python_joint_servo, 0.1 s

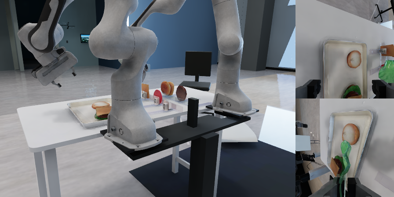R joints 30 14 10 -134 74 134 12, 345 100 164, -30 68 -67, 7 -68 -73, 5. L joints 5 6 19 -139 -37 121 101, 413 404 170, -5 -56 -83, -8 -83 56, 77. Camera -683 689 349, 79 -56 -25, -58 -82 0
right.servo_j([0.521, 0.248, 0.175, -2.330, 1.290, 2.345, 0.202])
right.gripper.move(0.005)
left.servo_j([0.085, 0.111, 0.328, -2.427, -0.645, 2.105, 1.754])
left.gripper.move(0.077)

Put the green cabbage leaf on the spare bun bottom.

right.servo_j([0.534, 0.406, 0.211, -2.149, 1.421, 2.395, 0.083])
right.gripper.move(0.001)
left.gripper.move(0.078)
